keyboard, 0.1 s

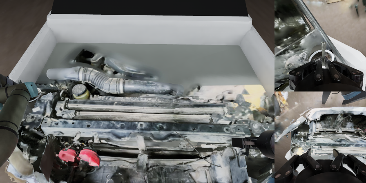R 367 575 280, 3 88 48, -100 2 3, 87. L -668 857 718, 3 92 39, -85 -18 50, 10. Camera 953, 0 75 66, 100 0 0

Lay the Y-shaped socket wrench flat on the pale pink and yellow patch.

L> d3 r15 s2 x10
